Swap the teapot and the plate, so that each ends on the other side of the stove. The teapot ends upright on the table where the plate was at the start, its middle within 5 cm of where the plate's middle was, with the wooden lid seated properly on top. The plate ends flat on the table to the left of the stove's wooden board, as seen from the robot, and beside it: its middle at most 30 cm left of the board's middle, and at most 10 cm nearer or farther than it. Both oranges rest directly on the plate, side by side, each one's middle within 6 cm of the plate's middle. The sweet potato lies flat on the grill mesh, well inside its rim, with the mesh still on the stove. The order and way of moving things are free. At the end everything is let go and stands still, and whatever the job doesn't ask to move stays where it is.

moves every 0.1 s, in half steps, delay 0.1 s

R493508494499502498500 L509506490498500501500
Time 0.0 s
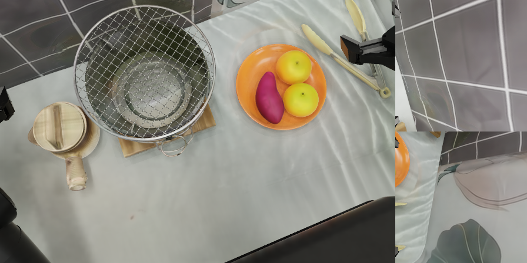C580 R571657327453559566582503557107e605648216 L408656297492559581600503508107e456654195

R485514487497502495500 L518512480494498505500
R466530473494502492500 L529520471491498508500
R456540464491504487500 L538524465489498507500
R465528471494502492500 L526518476493498504500e502498465
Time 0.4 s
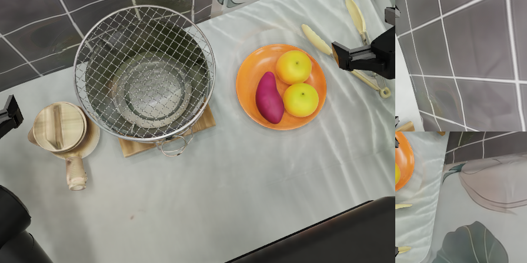C580 R568661324459563566584499554107e604647215 L411659292488562578599507510107e458654191

R464526473494502492500 L522514482494500505500e497496468
R462538468493506488500e500498492 L521514477494498507500
R449540460493502489500e498498493 L526518474493498504500
R454540459491502487500 L528518475493500504500
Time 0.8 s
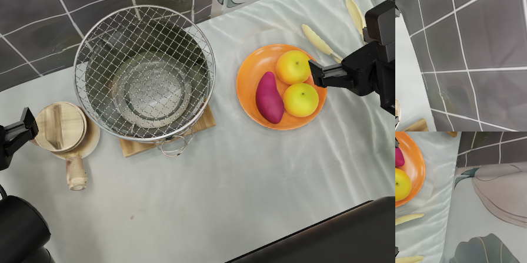C580 R561668318466569564586495551107e602648213 L415662288484564575599511511107e460654185

R452542458489504486500 L527516473494498507500
R448538464493502489500 L526516474494498507500
R450538464493504489500 L530518476492500506500e505494468
R451544460491504487500 L529520473492500506500e503494468
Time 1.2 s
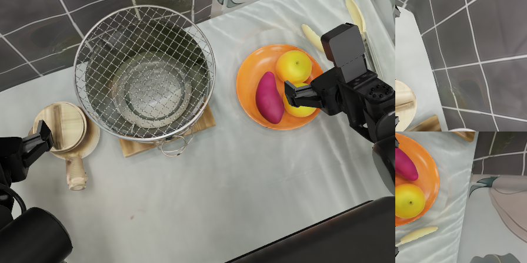C580 R553676311476575561587489548107e598649212 L420665283480567572598516512107e463653179

R449540462491502489500 L526518474493500504500
R453538463491504489500 L532520470490498505500
R452538465493506489500 L536522465489496509500
R465524477495502494500 L542526463489498507500
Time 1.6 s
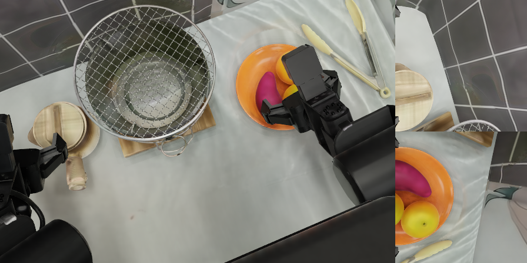C580 R545684304486580558588483545107e591650211 L425668277475570567597522513107e464652173

R484510491 L543526461489500507500
L543526461489498507500
L543526461489498507500
L544526463489498507500
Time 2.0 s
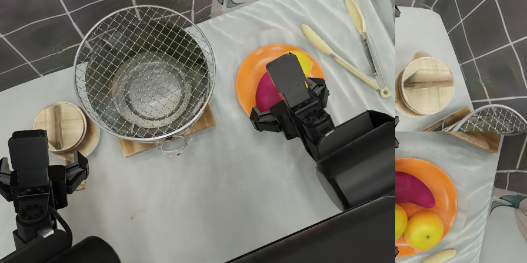C580 R542687302487582556588483545107e587650209 L432673269469573561595529513107e469650166

L543526461488498507500
L530518478493500502500
L525514480495500503500e532492484
L523514478494498505500e539490482
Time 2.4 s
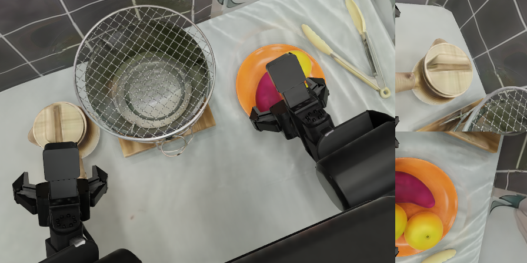C580 R541687302487581557588482545107e587650209 L438676263464574556593535513107e473648161

L532522476493500502500
L519512487
L514510488495500503500
L512508489
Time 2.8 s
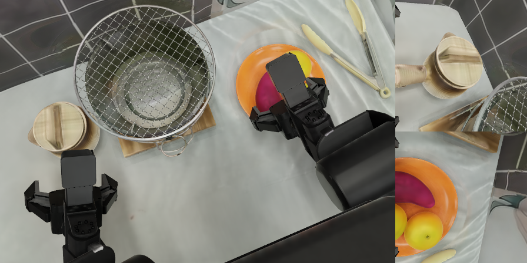C580 R541687302487581557588482545107e587650209 L442679260462575554592537513107e478646158

L514510488496500501500
L512508489
L511506493498498501500e520496496
L511506493497500503500e520494496
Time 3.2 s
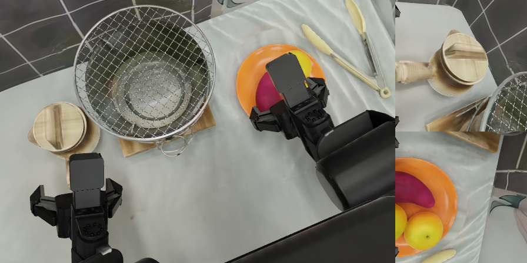C580 R541687302487581557588482545107e587650209 L443680258461576552591539512107e480645157

L512508493
L511508493498500501500
L506504493
L505502497
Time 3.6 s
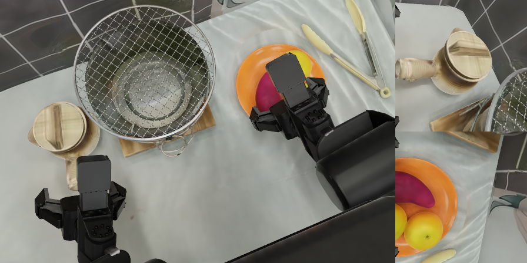C580 R541687302487581557588482545107e587650209 L445681256459576551591541512107e483644156

hold
hold
hold
R496510507496504499488 L496510505500500500487
R491520516494508498488 L493518510500500500487
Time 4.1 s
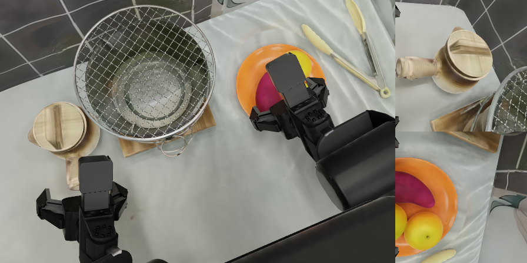C580 R542687302488582557588482544106e587650210 L445681256459576550591540512106e483644156

R480530523492510498472 L482528518500500500467
R486536533491516495479 L478532525500500500474
R497520524493512496486 L481520515499500502482e481510513
R503522520493508496489 L483516514499500502485e478510512
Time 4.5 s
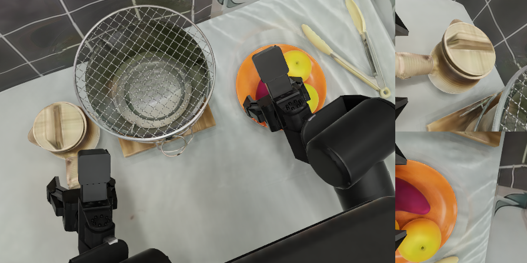C580 R538693306493584554590483539078e583652216 L443687260460577550591540511074e484645158

R500530515492506498491 L482520518499500502489
R500532515492504498494 L484522518502500501493
R502518509 L488512511
R499514504 L490510505500500500494e475506505
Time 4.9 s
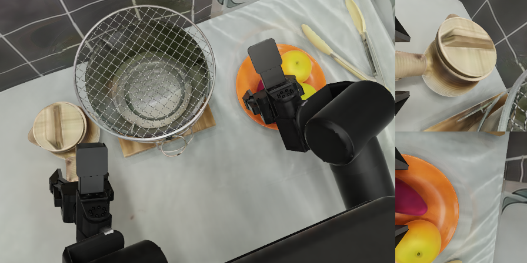C580 R538698308496586551591483537069e582653221 L441691263460576551591540511062e481647160

R499516502498502499500 L491510508500500500494e469506505
R501518498e518502516 L487506509
R500514500496500499500e521502519 L489508507
R509514505 L492508506
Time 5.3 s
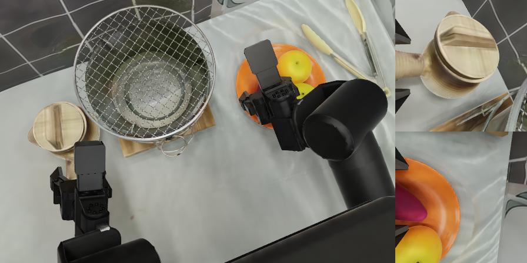C580 R537701308496587549592483536069e583653222 L440693264460577551591540511057e478647161

R503512503 L492506506
R502512501 L494506507e477504506
R501512498498500499500 L493506508e475504507
R501510498e520500516 L490500505
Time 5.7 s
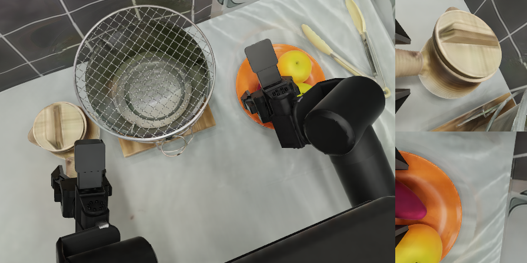C580 R538703309498587549592482536069e585654224 L440695265461577551591539511057e477648161

R501504498e520500516 L493500502
R508502502 L496500501
L496500501
L498498501
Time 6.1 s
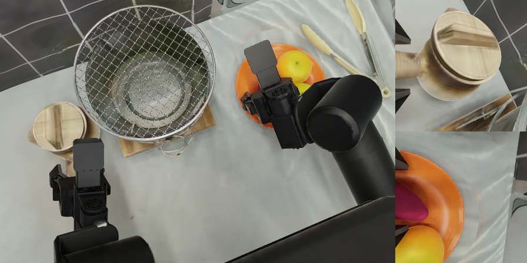C580 R538704309498588548592483536069e587653226 L439695265460576551591540511057e475648162

L498498501
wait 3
R500500500500500500460
R500500500500500500460
R500500500500500500467
R500498500500500500472
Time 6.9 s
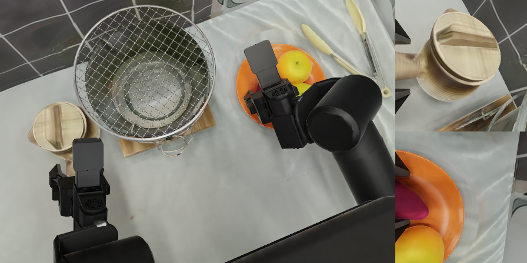C580 R538704309498588548592483536053e588653226 L439695265460576551591540511057e475648162

R500484500504500501473e525498514
R499468502508500502473e536496513
R501442504513494504490
R491418502518488510490
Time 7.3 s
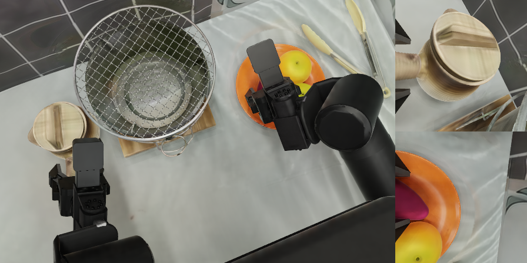C580 R538699309496586551592483536053e592653228 L439695265460576551591540511057e475648162

R482416503513478512490
R474426505507468512490e552488551
R471428512505466512490e554484570
R476432516505466510490
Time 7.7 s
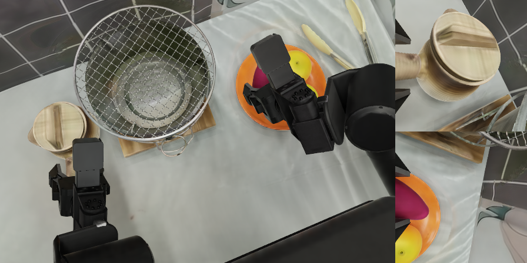C580 R532684308478581554585489551053e600651233 L439695265460576551591540511057e475648162

R473432515505464512490
R473432515505464512490
R473432515505466512490e556456584
R471432512505464512490e564444588
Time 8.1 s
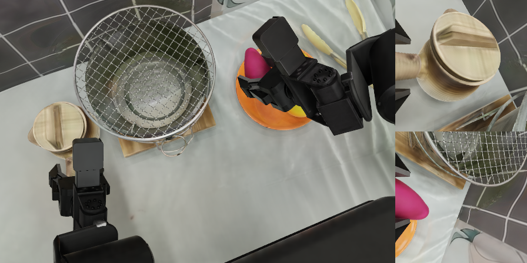C580 R526671310457578547570495571053e608646247 L439695265460576551591540511057e475648162

R473436513505464510490
R470432510505464510490
R466436509505464510490e542430577
R462442509505464510490e538424576
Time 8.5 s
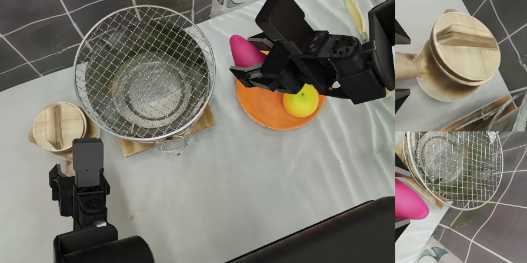C580 R519658310440572534549500587053e617636263 L439695265460576551591540511057e475648162

R453462505503462503490
R438472498502462499490
R428484495501466496490
R425492494502468494490e445470573
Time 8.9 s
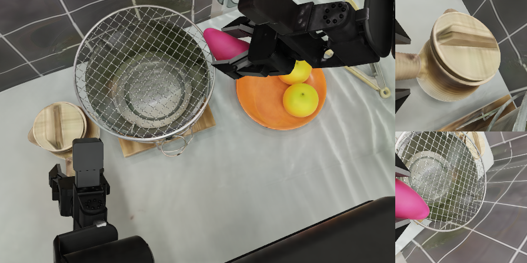C580 R509651310431571518524500597053e618625277 L439695265460576551591540511057e475648162

R440498492501476496490e458470556
R441500495502476494490
R434504491500472494490
R438500490502474494490
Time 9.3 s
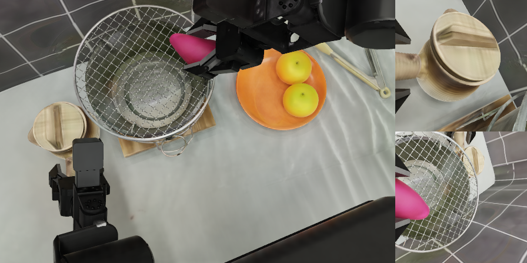C580 R496651309432573504505499600053e608620288 L439695265460576551591540511057e475648162

R440502492502476494490
R432504490500472494490
R440502492502476494490
R441502495502476492490
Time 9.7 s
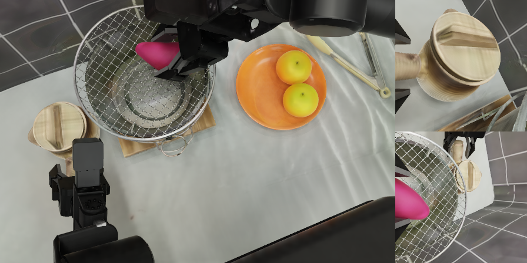C580 R484651307435575492487499599053e596615296 L439695265460576551591540511057e475648162

R438504492500474492490
R446502492502478494490
R463516497502484494490
R475528499502490492490
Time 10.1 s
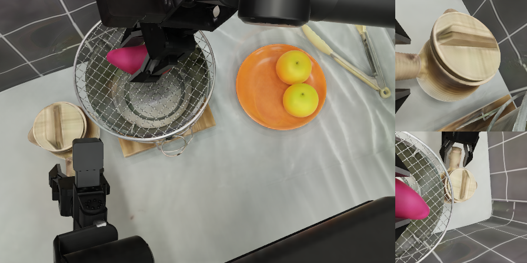C580 R473652305440578482471500596053e584610301 L439695265460576551591540511057e475648162

R480530498502492492490
R486514498501494496490
R496514501501498496490
R500518500
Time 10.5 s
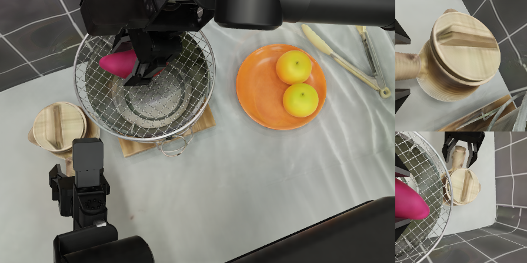C580 R470657305444581480467500594053e579608302 L439695265460576551591540511057e475648162

R499518498501500496490
R498516499
R498514499501500496490
R500514500
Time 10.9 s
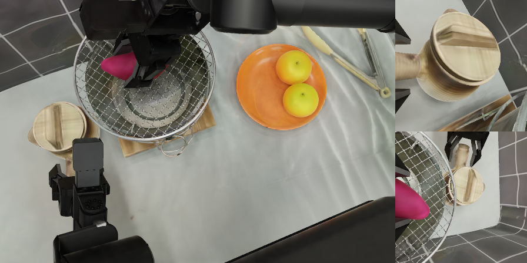C580 R470660305446582481467500594052e578609302 L439695265460576551591540511057e475648162

R501512498
R500512500502500499490
R500510500
R500506500
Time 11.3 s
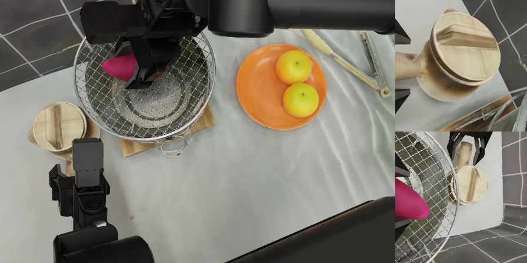C580 R470662305447582481467500594052e578609302 L439695265460576551591540511057e475648162

hold
hold
hold
R498502499501500498528
R499500498501498498528
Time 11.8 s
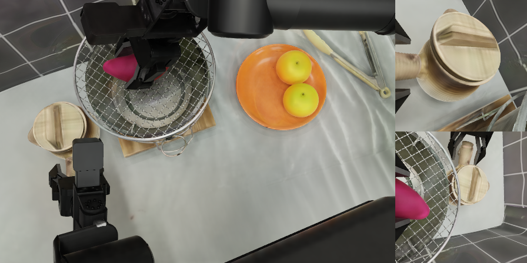C580 R470662305447583482467500594054e578609302 L439695265460576551591540511057e475648162

R500498500500498500524
R499498502500500500507
R507488504499502504500
R511474503497500510500
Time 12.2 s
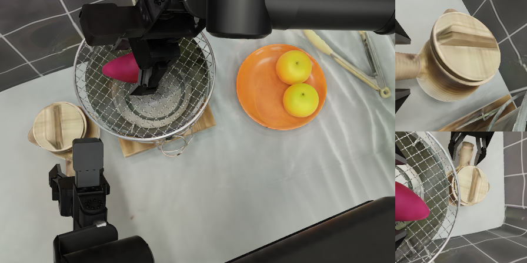C580 R470662305447583481466500594079e579609302 L439695265460576551591540511057e475648162

R525452506495502517500
R534436504491504524500
R542450494494516527493
R546474478496524526493
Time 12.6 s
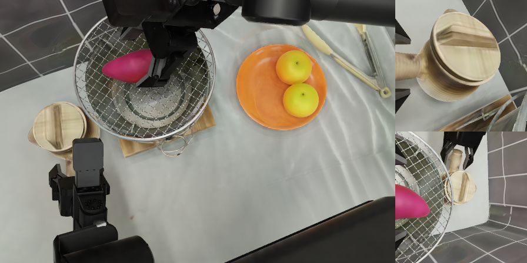C580 R475652306436574481470499595079e589611300 L439695265460576551591540511057e475648162

R550492459495526524489
R547494460495528524493
R549496456495528524489e582552422
R548496458496528522492e582544416
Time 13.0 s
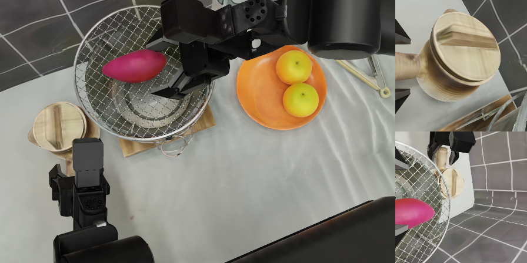C580 R484649300421561494490496599067e607619289 L439695265460576551591540511057e475648162

R549496456493528523489
R548496458495528524493
R551502457494528521489
R549502454494528521493
